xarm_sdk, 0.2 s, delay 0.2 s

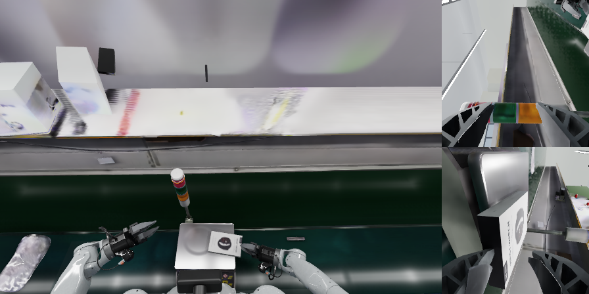R 272 -175 139, 36 89 -26, 7 25 96, 42. L 284 207 388, 48 -88 0, 0 0 -100, 48. Camera -56 -52 1235, 67 -2 -74, -2 -100 1
right.set_servo_cartesian([271.8, -175.4, 139.1, 105.2, 1.7, 158.4])
right.set_gripper_position(454)
left.set_servo_cartesian([284.4, 206.6, 388.1, -90.0, 0.1, -151.3])
left.set_gripper_position(513)

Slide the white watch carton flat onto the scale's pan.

right.set_servo_cartesian([275.5, -149.8, 140.4, 105.1, 1.7, 158.6])
right.set_gripper_position(463)
left.set_servo_cartesian([284.3, 206.5, 388.3, -90.0, 0.1, -151.3])
left.set_gripper_position(526)
